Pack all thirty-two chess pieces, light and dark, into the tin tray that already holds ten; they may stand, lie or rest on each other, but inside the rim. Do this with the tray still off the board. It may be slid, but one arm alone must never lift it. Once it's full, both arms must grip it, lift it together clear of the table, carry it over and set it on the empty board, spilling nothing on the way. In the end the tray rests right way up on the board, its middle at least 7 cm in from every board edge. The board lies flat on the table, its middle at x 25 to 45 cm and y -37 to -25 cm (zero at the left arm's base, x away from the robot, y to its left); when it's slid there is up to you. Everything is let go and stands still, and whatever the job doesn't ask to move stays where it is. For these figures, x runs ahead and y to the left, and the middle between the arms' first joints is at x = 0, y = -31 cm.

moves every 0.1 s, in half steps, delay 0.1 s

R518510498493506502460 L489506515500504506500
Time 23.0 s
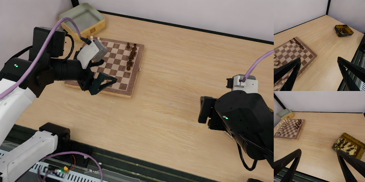C558 R555620314498562579599511494079 L480627343574555538551491415087

R535520497486512503460 L476514529500510511500
R569538493475524507460 L453524557502520524500
R596552488464530510484 L442522574505532530500
R622570480452538513491 L428522592513546536500
R635584472443542515500 L420528598516556542500
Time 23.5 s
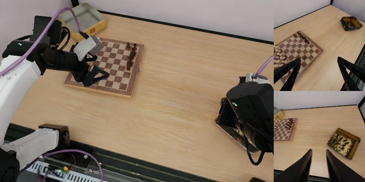C558 R573627315512574566594513468032 L467636359565570530547494412087

R633594468437538518500 L412534601516562548500
R626598467434534521500 L405534603516564550500
R621600470433530522500 L398540604515564555500
R616600474433528525500 L392546605512562558500
R604594479442526525500 L389550602509560558500
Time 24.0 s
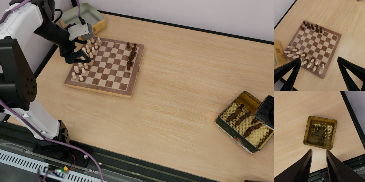C558 R601643310520594528575504434032 L451644382551585517519508402087

R596580485450524522500 L386548602508558559500
R571560494471516514500 L392550593505552556500
R557552501482508508500 L398552583502548554500
R533540503494502503500 L419554555499536540500
R519534506 L435554538498526528500
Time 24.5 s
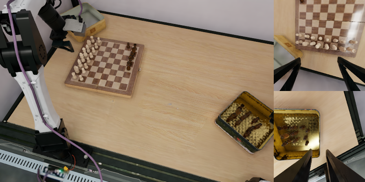C558 R616659308512599500565493424032 L432658405524597510485513402087

R507524504 L457542514496516516500
R503514503 L469530510500510508500
R503506503 L482510511503506506500
R500506500 L488500508
R500506497 L492500500
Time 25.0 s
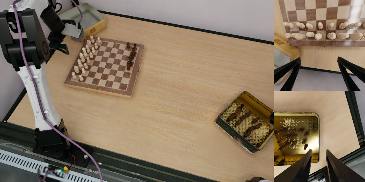C558 R617661308512599502565493425032 L429663407520598508480512403087

R500506497 L493498499
R500506497 L494498497
R498506496 L493498496
R498506496 L494498495
R498506496 L496498496
R498506496 L496498496
R498506496 L496498496
R500504497 L496498496
L494500495
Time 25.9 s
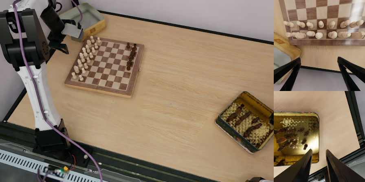C558 R617661308512599501565493425032 L428663407519598509479513403087

L494498495
L496500496
L494500495
L494498495
L494498495
L494500495
L494498495
L494498495
L494498495
L494500495
L494500495
L494498495
L496498496
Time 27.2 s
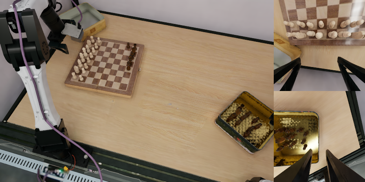C558 R617662308512599501566493425032 L428663407519598509479513403087

R503518503 L496522496490500499500
R507534504 L494544495483500498500
R509548503 L493560496476500497500
R509554503 L493564493472500498500
R509546505 L494552492479500499500
R506540508 L495542490484500499500
R505528507 L497530489490500499500
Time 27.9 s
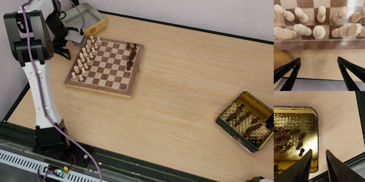C558 R618671308511599499565492425032 L428677407520598496479500402087

R503522506 L498528490
R503512506 L497526492
R500508503 L497524492
R500506500 L497518489
R499506499 L498516487
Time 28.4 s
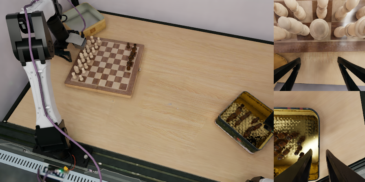C558 R619672309512599501565493425032 L428679408520598496479501402087

R497506497 L498512487
R497506497 L498510487
R498506496 L498508487
R498506496 L498508487
R497506497 L498508487
R497506497 L498508487
R497506497 L498506487
R496506496 L500504489
